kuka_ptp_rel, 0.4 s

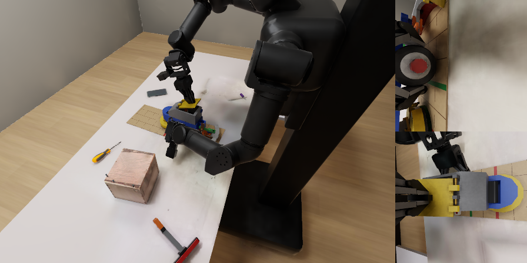R joints -99 -18 126 -88 162 24 -61, 339 -19 220, -37 5 -93, -14 -99 0, 12. L joints -10 22 -32 -83 159 -5 69, 330 44 39, -12 -69 -71, 99 -15 -2, 72. Camera 57 743 851, 21 -65 -73, -95 -31 0

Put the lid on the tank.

R: PTP_REL {A1 0.19, A2 0.79, A3 -0.31, A4 0.62, A5 -0.36, A6 -0.08, A7 -0.27}
R: GRIP(0.0)
L: GRIP(30.9)
